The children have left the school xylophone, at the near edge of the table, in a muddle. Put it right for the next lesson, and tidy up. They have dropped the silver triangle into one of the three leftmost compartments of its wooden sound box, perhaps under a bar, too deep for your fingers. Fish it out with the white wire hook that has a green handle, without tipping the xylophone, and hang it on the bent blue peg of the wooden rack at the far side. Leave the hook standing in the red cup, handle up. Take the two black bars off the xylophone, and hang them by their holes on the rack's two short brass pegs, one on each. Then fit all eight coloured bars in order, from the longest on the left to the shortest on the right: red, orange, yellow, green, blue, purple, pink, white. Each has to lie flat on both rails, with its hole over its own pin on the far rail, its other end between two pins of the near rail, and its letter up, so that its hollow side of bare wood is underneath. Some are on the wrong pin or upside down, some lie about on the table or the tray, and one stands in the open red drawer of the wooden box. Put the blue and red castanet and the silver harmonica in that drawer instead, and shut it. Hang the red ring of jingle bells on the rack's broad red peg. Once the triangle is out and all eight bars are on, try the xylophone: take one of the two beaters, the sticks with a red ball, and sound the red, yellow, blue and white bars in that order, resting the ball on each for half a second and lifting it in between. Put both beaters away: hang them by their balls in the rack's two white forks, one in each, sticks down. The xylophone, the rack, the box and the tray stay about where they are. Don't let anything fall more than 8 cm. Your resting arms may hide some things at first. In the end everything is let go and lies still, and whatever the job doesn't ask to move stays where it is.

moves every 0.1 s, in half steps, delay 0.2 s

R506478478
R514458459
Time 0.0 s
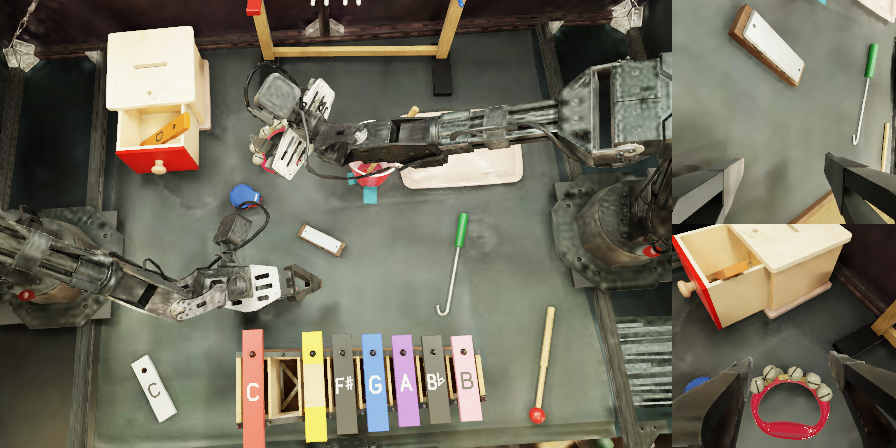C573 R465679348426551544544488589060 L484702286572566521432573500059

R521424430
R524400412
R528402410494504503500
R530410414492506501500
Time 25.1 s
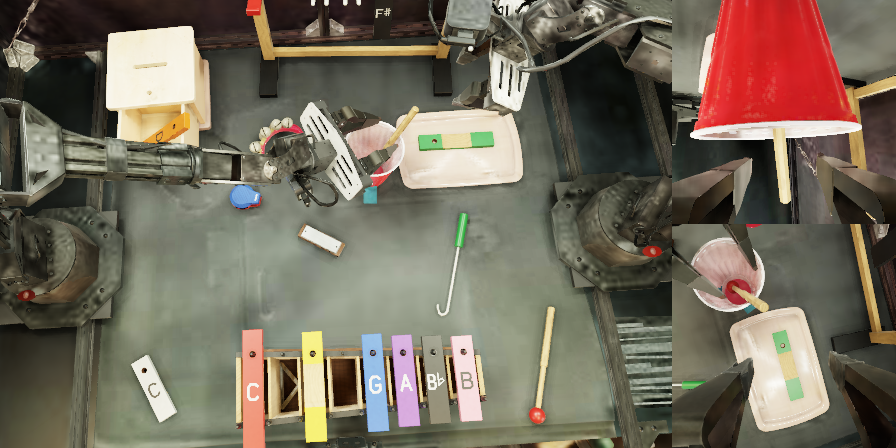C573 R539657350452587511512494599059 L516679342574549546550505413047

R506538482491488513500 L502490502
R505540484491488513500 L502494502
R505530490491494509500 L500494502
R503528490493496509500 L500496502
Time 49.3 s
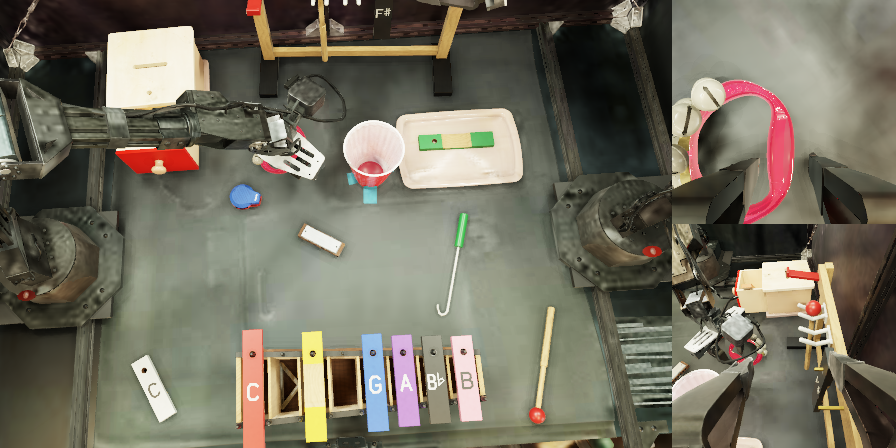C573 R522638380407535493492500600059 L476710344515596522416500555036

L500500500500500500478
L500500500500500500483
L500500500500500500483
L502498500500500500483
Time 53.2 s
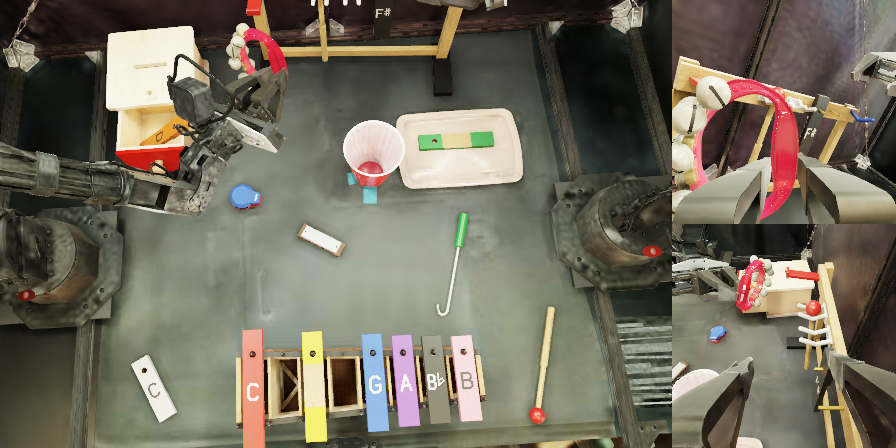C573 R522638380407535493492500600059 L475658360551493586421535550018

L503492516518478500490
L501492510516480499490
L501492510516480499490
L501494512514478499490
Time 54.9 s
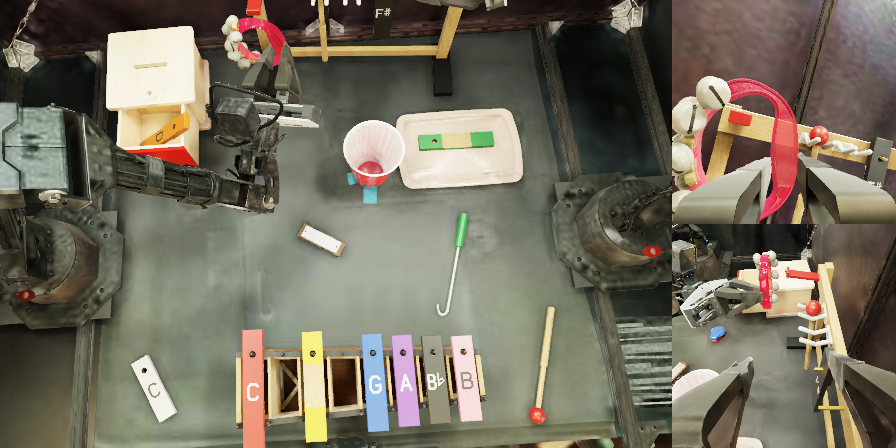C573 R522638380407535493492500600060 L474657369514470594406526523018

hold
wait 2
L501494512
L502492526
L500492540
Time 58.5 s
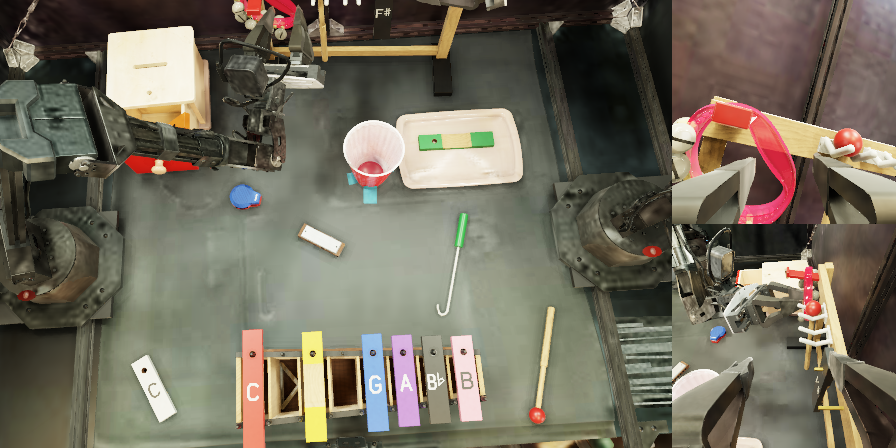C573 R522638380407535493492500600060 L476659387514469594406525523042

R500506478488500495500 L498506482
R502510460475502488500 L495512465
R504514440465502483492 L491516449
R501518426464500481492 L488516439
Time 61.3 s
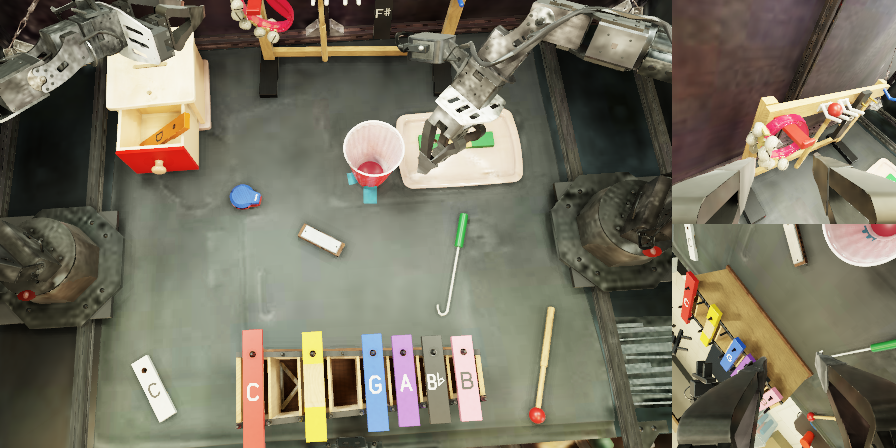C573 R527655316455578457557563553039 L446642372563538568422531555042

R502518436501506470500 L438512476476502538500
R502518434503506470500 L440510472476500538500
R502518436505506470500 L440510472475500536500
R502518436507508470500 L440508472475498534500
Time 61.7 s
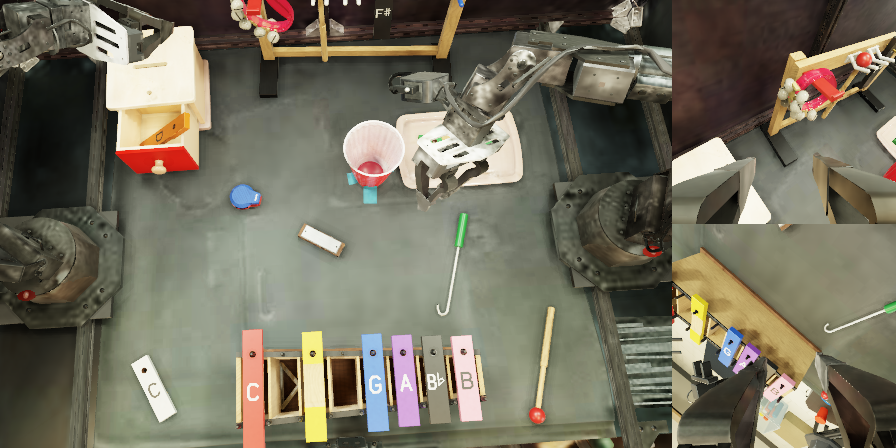C573 R528658304469584456572551547039 L434644367552561559418519553042

R502518438509508473500 L438510472477494530500
R502518438510508475500 L440512470479494526500
R502518436512510475500 L440514472480492524500
R502518438516510477500 L440514474482488518500
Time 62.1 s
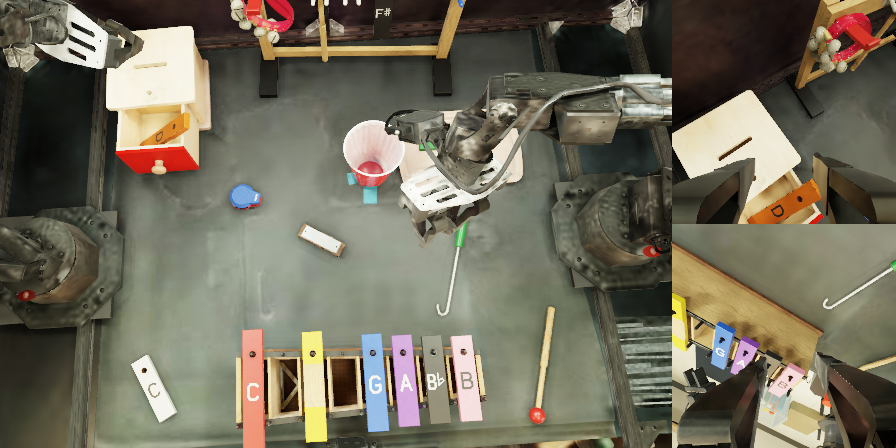C573 R529661293482590460583536542039 L423646362537578550414509550042

R502518436518510480500 L440516474484486517500
R502518438518512484500 L440518474487486513500
R502516438519512486500 L440526474485484511500
R502516440519514488500 L440534474485482509500
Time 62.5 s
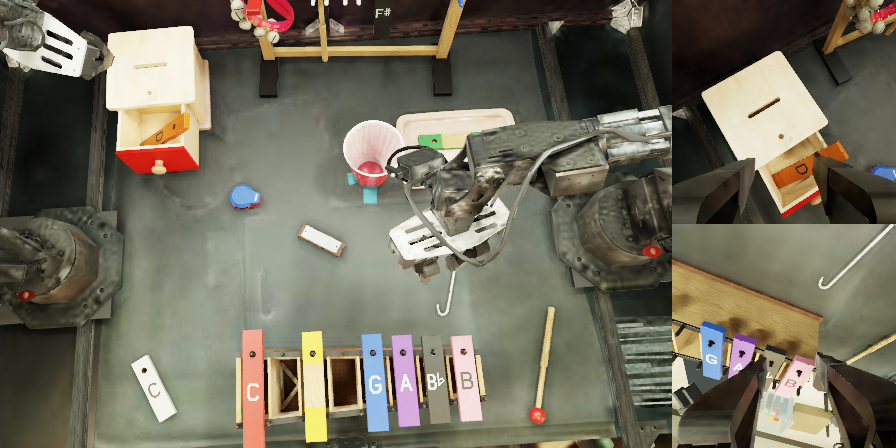C573 R529665281493594468591519536039 L412648357525586545410503544042

R502516438521514488500 L440536474487480507500
R500516438521516492500 L442538477489482505500
R500518440523516494500 L444538479492484503500
R500516440522518498500 L465530487494492501500
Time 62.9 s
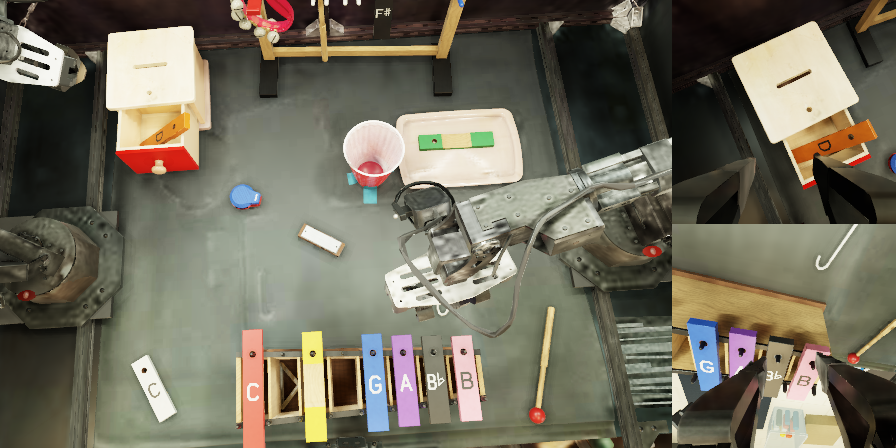C573 R530668270499598478596507527039 L401651353516589543406501534042

R500514440522518500500 L487520493494498501500
R500508460516510501500 L502514496494500499500
R499508468514508503500 L506514497494502499500
R497506470512510505500 L506514497494502499500
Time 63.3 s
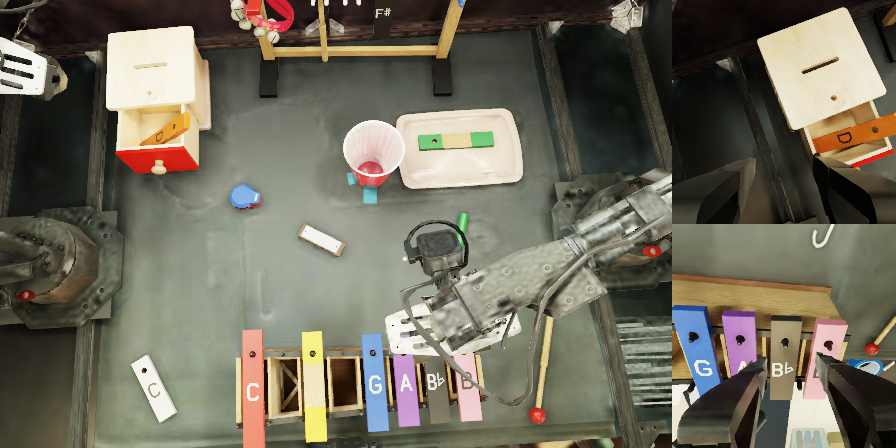C573 R530671259500599490599501516039 L395654351512589544404500528042

R497508468512510503500 L506514497494502499500
R499504472510508503500 L504512498
R497508484508504503500 L504508498
R499512494506500503500
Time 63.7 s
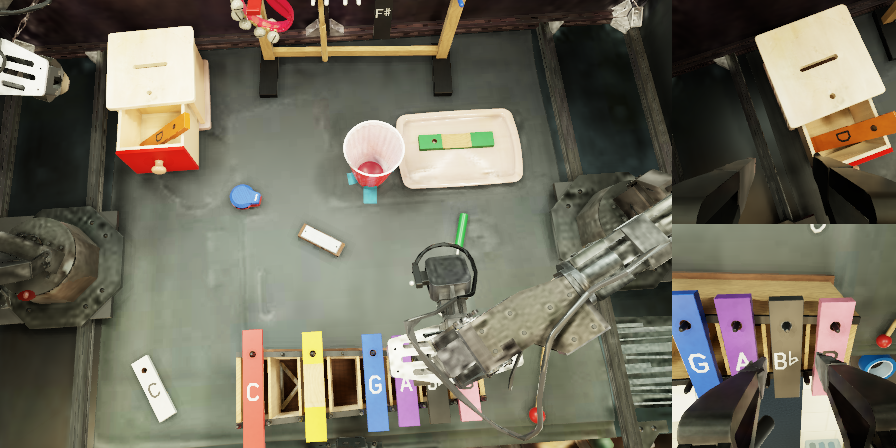C573 R530673253499600495600501509039 L395655351513590542404500528042

R496512498
R498514498506500501500
R502518498
R502518498
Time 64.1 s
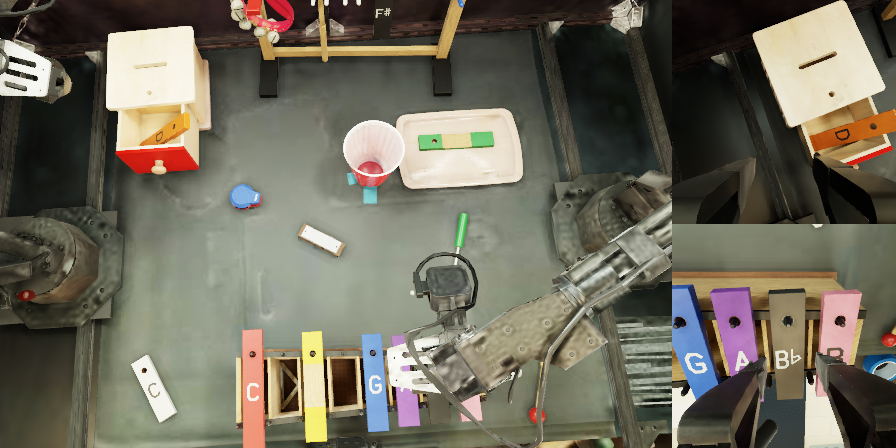C573 R530675252499600497600501507039 L395655351513590541404501528042

R502510500
R504508502
R504506502
R504506502
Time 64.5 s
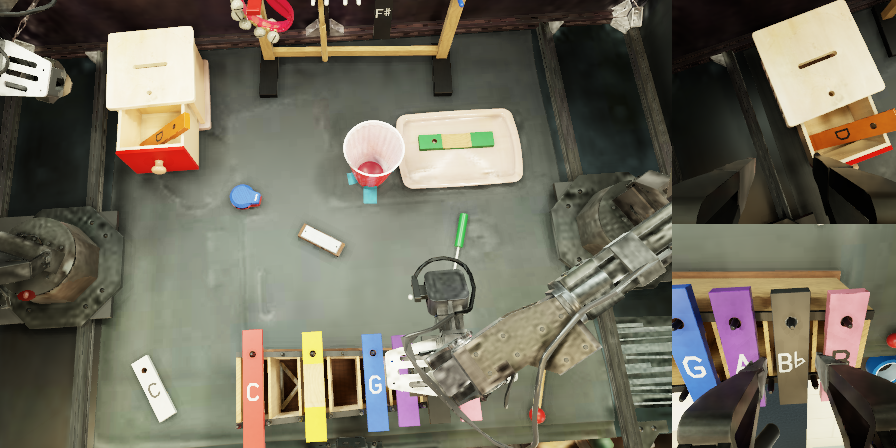C573 R530677251499600498600501507039 L395655351513590541404501528042

R504504504
R506504503
hold
hold
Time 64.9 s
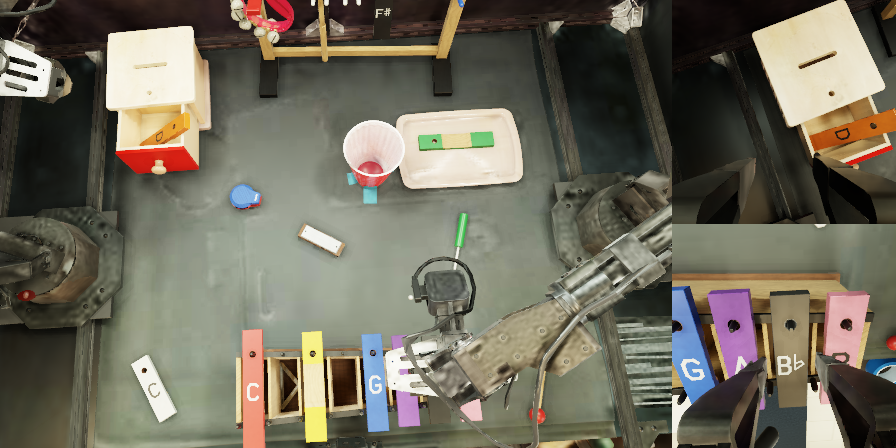C573 R530677251499600499600501507039 L395655351513590541404501528042

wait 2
R500502500
R498506498
R500510498
R500514498
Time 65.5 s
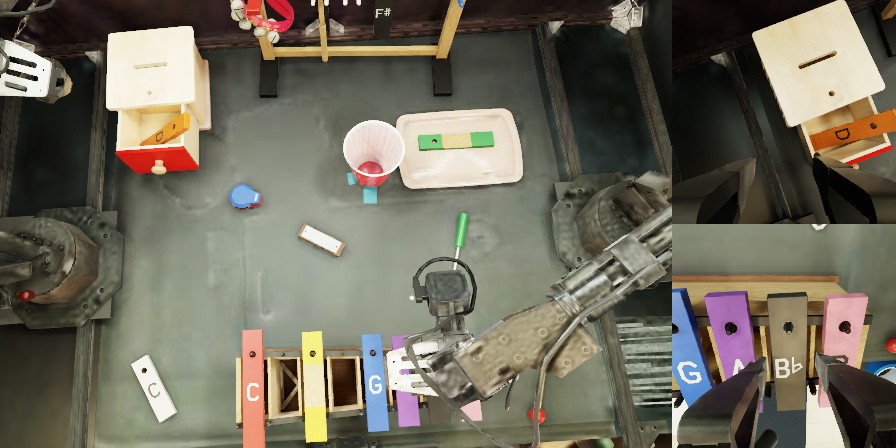C573 R530678252499600500600501507039 L395655351513590541404501528042

R500516498
R502516500
R502516500
R500516500
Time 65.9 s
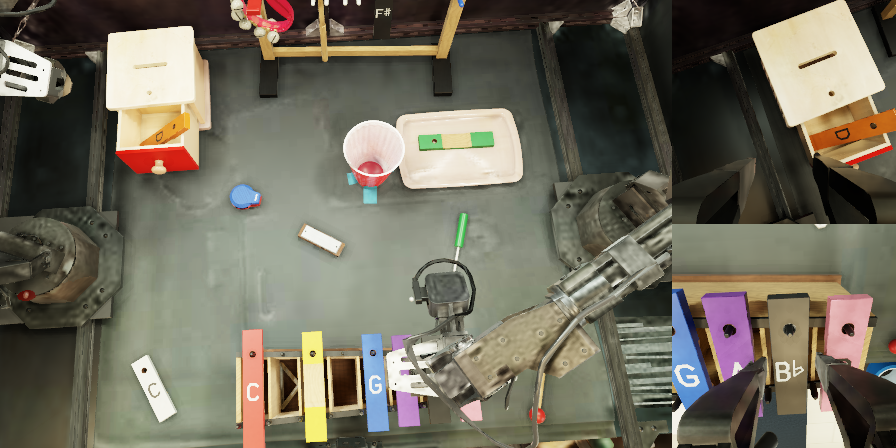C573 R530679251499600499600501507039 L395655351513590541404501528042

R500514500
R500508500
R502506500
R500504500
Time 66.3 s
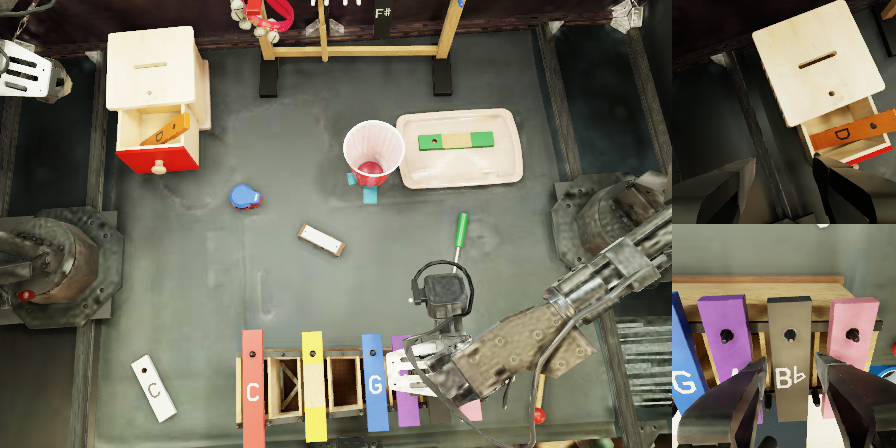C573 R530681251499600499600501507039 L395655351513590541404501528042

hold
R500502500500500498462
R500502500500500498462
R498500500498500500475
R498500500498500500475
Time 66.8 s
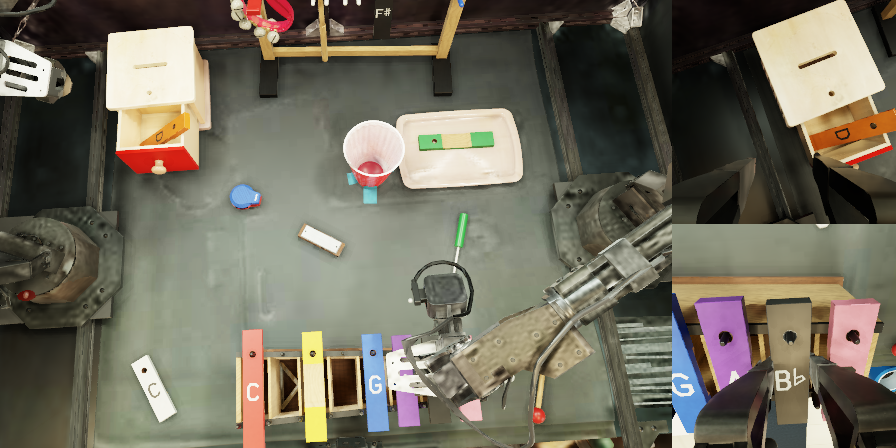C573 R530682251499600500600501507026 L395655351513590541404501528042

R500500502500500500475
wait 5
R498492498
R496484498
R494476497
R494470497
R494458497
R496446498
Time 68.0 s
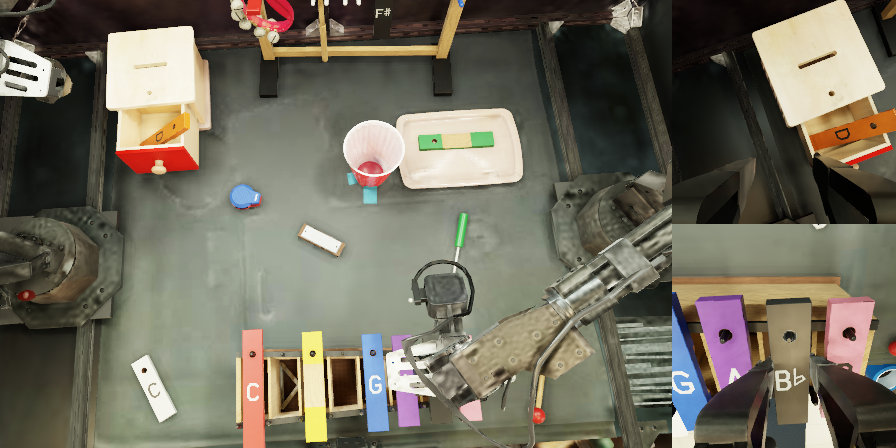C573 R531680251500600500600500507026 L395655351513590541404501528042

R497436514
R497428528
R493442554
R491458574
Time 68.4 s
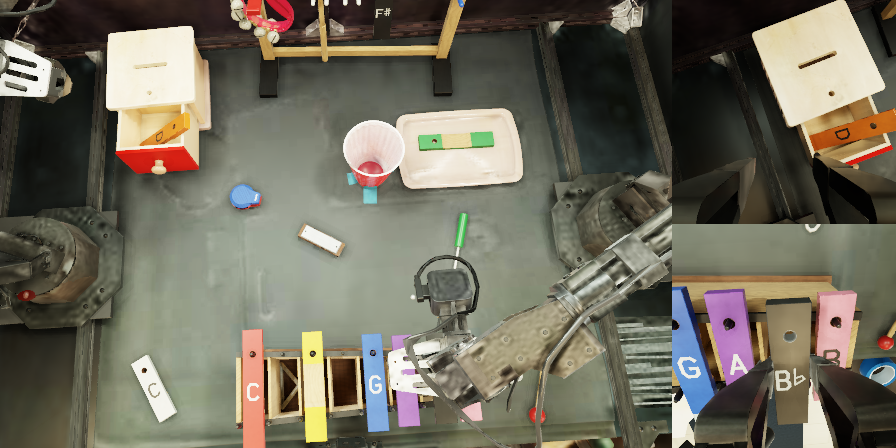C573 R531674253501600501600499508026 L395655351513590541404501528042

R492470584
R496482564
R498484562
R500486570502500500490
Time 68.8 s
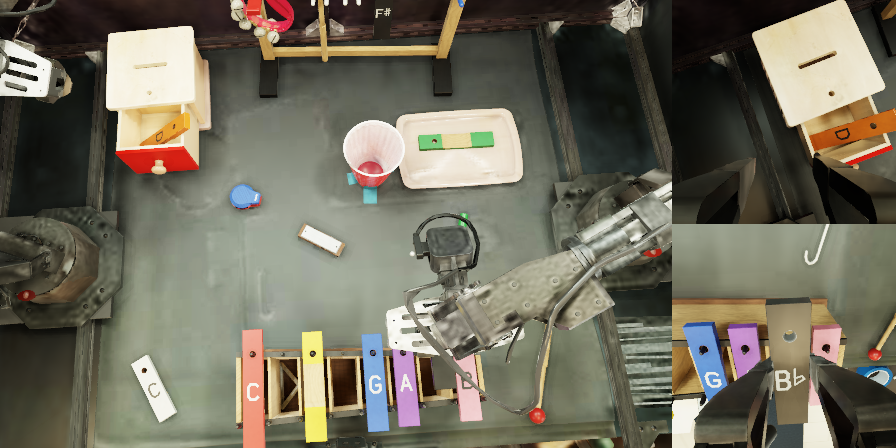C573 R530668264500600500600500507026 L395655351513590541404501528042

R498484582504500500490
R498486566
R498488566512502503490
R499490574518500502490
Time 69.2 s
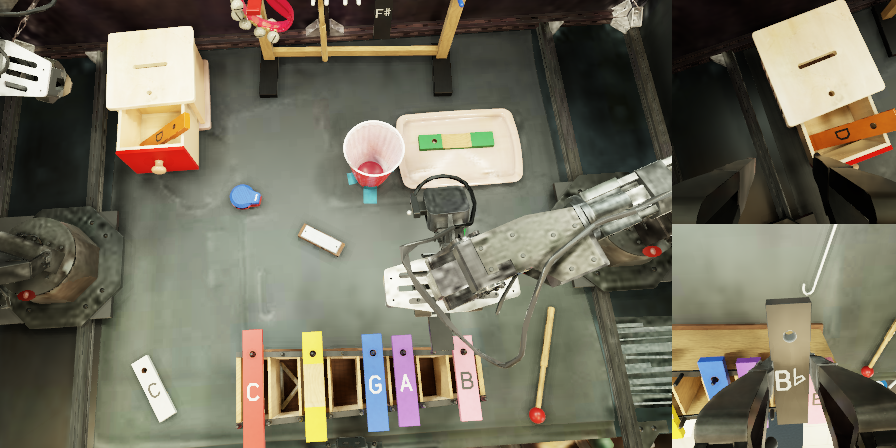C573 R529666276500600501600500507026 L395655351513590541404501528042

R498490586522500502490
R498492568518502502490
R498492564522502502490
R498494564528500503490
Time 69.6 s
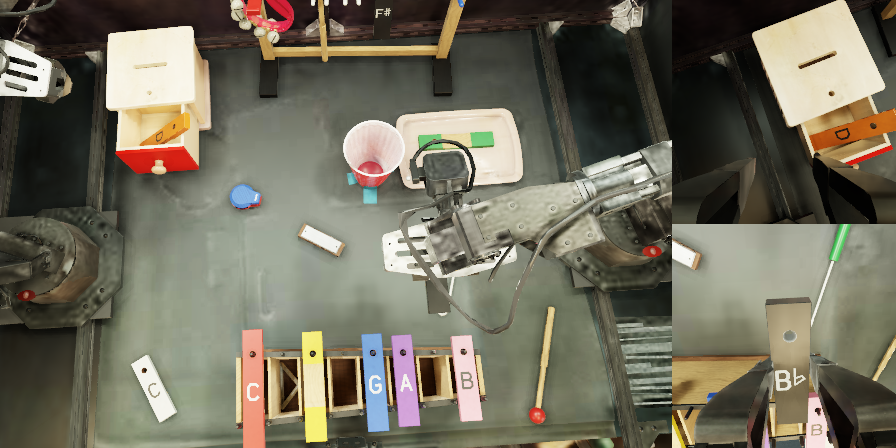C573 R529665288500599510600500507026 L395655351513590541404501528042

R497494572532500503490
R497494576534502503490
R497494578536502503490
R497494578536502503490
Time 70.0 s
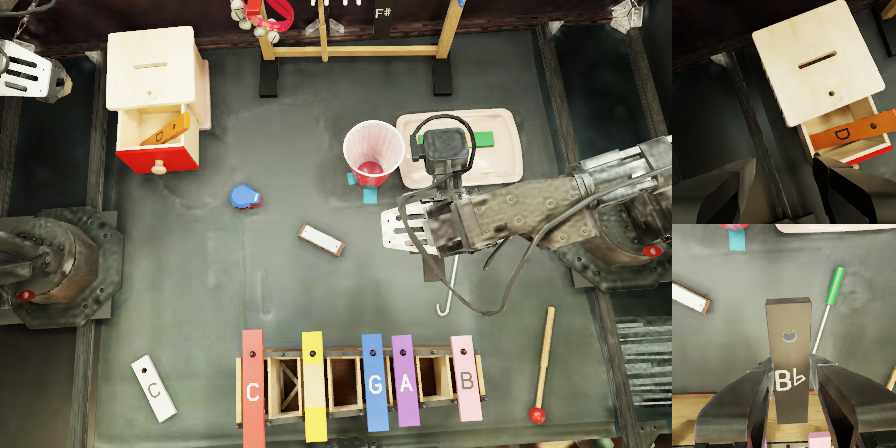C573 R528665299499597526600499507026 L395655351513590541404501528042

R499494578536504503490
R499494578536504503490
R497494578534504503490
R495494578536502501490
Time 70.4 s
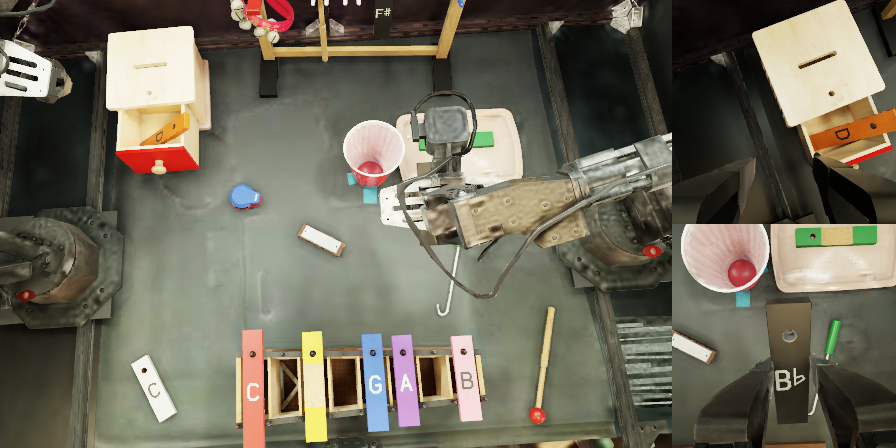C573 R528665312498589545600499507026 L395655351513590541404501528042

R495494578536502501490
R497496578536502501490
R497496576536502503490
R495496576536502503490
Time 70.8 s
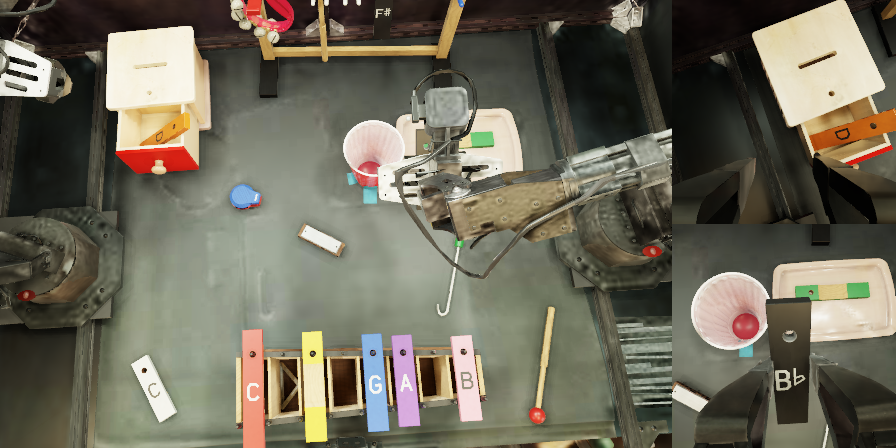C573 R528664324498579562600499506026 L395655351513590541404501528042

R495496576536502501490
R497496576536502501490
R497496578536502501490
R497494576536502501490
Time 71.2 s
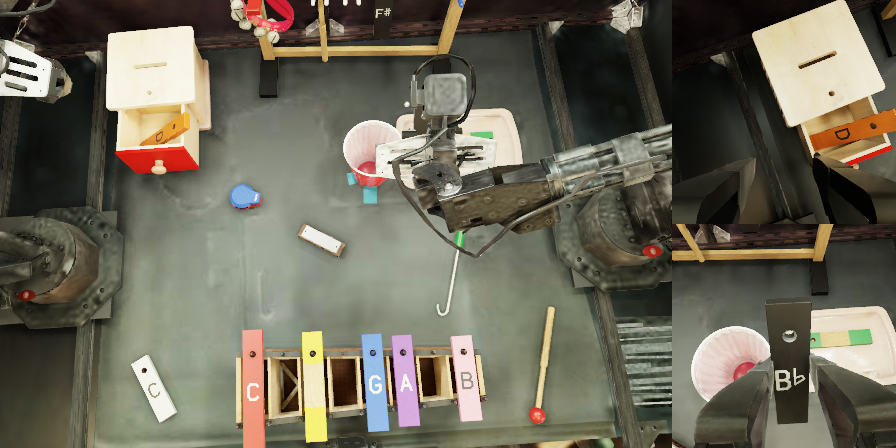C573 R527664337497565576600499504026 L395655351513590541404501528042

R495494576536500501490
R495494574536500501490
R497494574536500501490
R495494574538500502490
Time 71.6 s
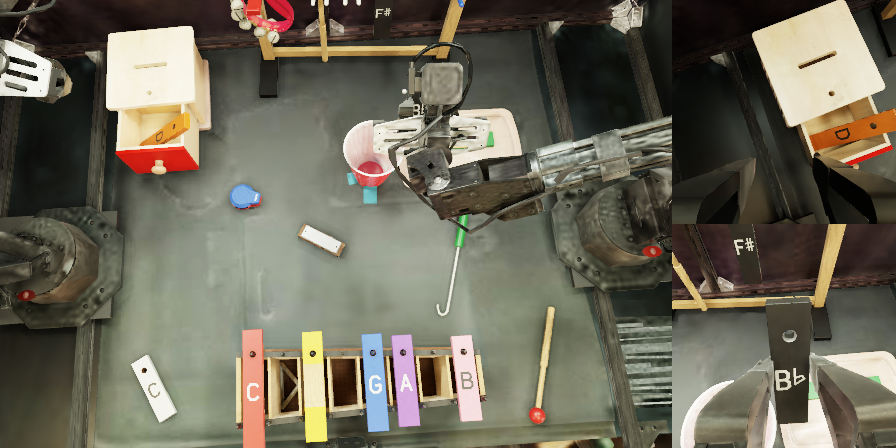C573 R527664350498548588600499503026 L395655351513590541404501528042

R495494572538500502490
R497494572536500501490
R497492572536500501490
R498492570534500499490
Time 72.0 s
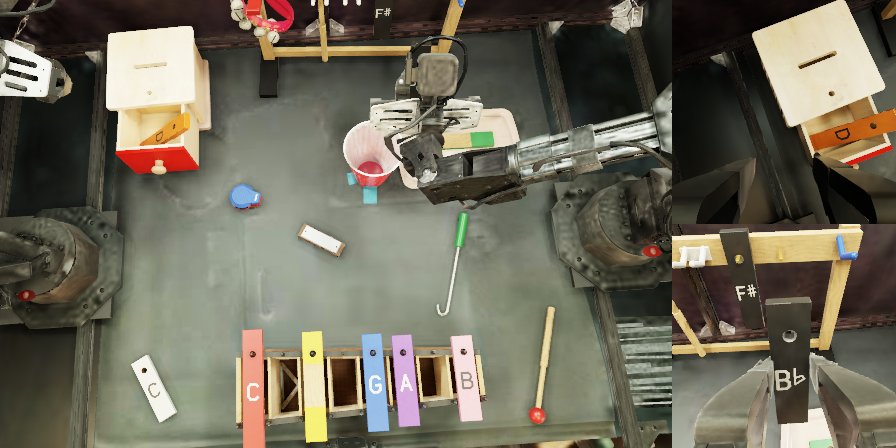C573 R526663362498529596600500502026 L395655351513590541404501528042

R498494548524500498490
R498494540522500500490
R496492538522500502490
R498494538522500502490
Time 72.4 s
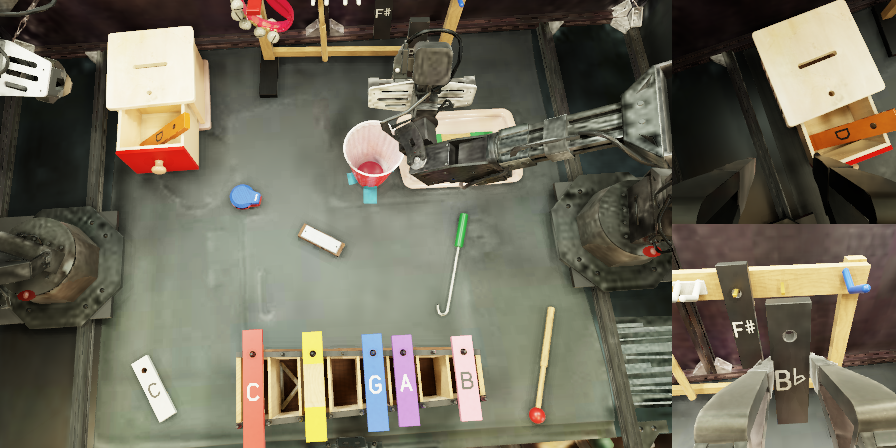C573 R526663373499513599600499502026 L395655351513590541404501528042

R501494532516502501490
R502494526512500501490
R498494522508500501490
R498492520506500501490
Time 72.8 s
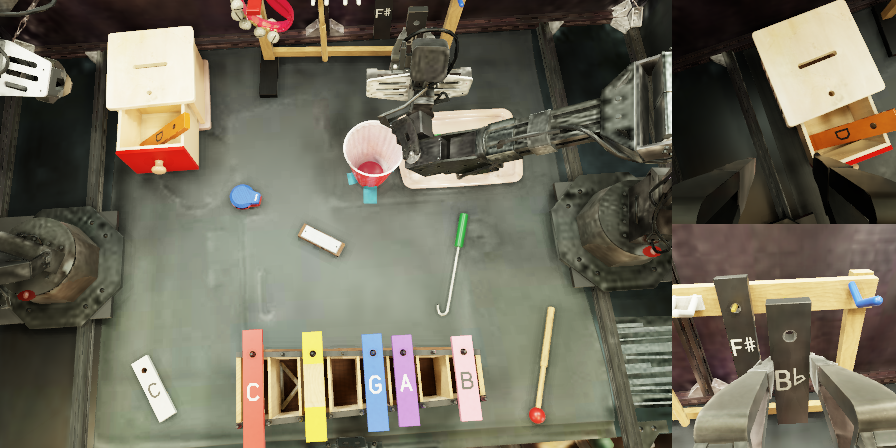C573 R525663379499503600600499501026 L395655351513590541404501528042

R498494520
R498492520506500503490
R496492520506500505490
R497490516506500505490
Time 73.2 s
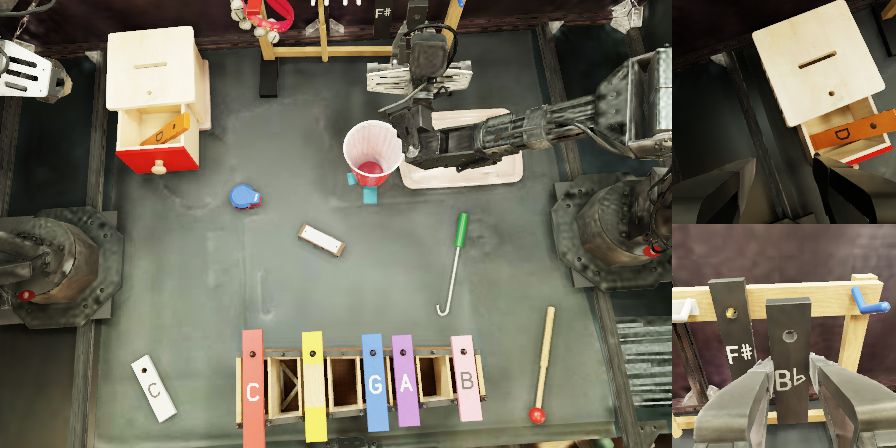C573 R526663382499501600600498501026 L395655351513590541404501528042

R495490512504498504490
R493490505
R494490503
R496490504
